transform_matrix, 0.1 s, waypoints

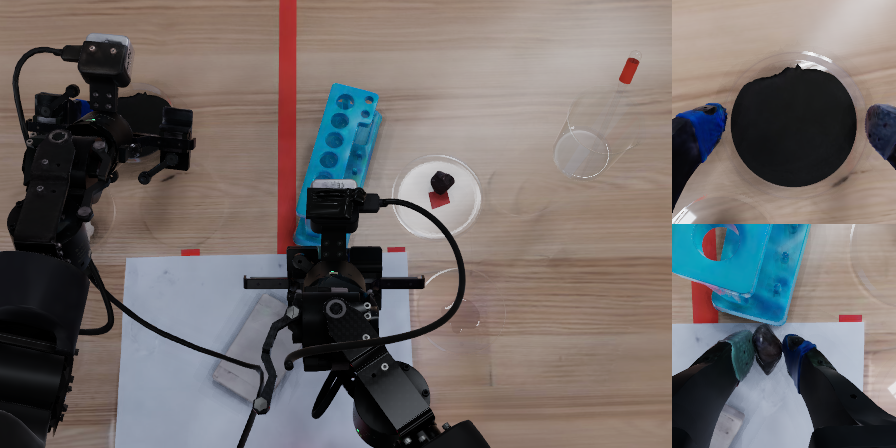R 281 -33 37, 53 -1 -85, -2 -100 0, 19. L 442 176 37, 61 -9 -79, -15 -99 0, 89. Camera 45 -27 899, 30 -1 -95, -3 -100 0
right matrix: 0.846 -0.023 0.533 0.281 -0.022 -1.000 -0.009 -0.033 0.533 -0.004 -0.846 0.037; gripper: 0.019
left matrix: 0.779 -0.152 0.608 0.442 -0.120 -0.988 -0.094 0.176 0.615 0.000 -0.788 0.037; gripper: 0.089

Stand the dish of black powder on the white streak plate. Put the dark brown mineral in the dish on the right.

right matrix: 0.845 -0.019 0.534 0.281 -0.015 -1.000 -0.011 -0.033 0.534 0.002 -0.846 0.059; gripper: 0.000
left matrix: 0.776 -0.146 0.614 0.441 -0.109 -0.989 -0.097 0.178 0.621 0.008 -0.783 0.057; gripper: 0.048
